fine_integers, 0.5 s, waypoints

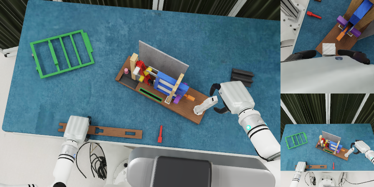R 388 -217 245, -13 41 -90, 96 29 0, 39, tips -9 71 133, -8 132 140, -15 90 84, -33 89 79, -52 94 76. L 261 238 14, 1 -21 -98, 100 2 1, 47, tips -7 59 137, -6 127 144, 6 84 87, 23 85 82, 42 91 79. Camera 202 15 1118, 21 2 -98, 10 -99 0
38774,-21739,24480,-16387,-22190,-3711,3919,-907,7149,13341,-819,13215,13963,-1462,8956,8401,-3259,8900,7938,-5168,9425,7647,26062,23790,1423,20905,21262,-2108,4679,-741,5947,13659,-563,12664,14404,553,8376,8659,2335,8513,8187,4183,9114,7892

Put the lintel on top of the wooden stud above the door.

38800,-21453,23889,-16362,-22231,-3685,1842,-926,7846,13175,-787,12555,13784,-1464,8956,8410,-3255,8901,7926,-5167,9425,7643,25982,23480,871,20915,21261,-2131,3422,-738,6188,13626,-546,12436,14357,553,8376,8659,2336,8513,8188,4183,9114,7892
